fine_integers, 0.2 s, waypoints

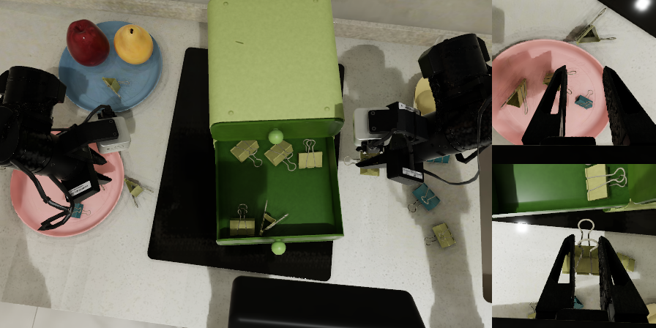R 369 -122 173, -1 50 -87, 100 1 -1, 18. L 327 284 114, 10 -27 -96, -90 -44 3, 28. Camera 170 40 760, 28 2 -96, 9 -100 0
36876,-12155,17306,-19198,-19257,-5032,1755,32711,28423,11427,25044,-15509,3450,2829

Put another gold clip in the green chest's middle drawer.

35969,-10086,18616,-18843,-19599,-5019,0,33301,32124,10001,24989,-15482,3582,2844
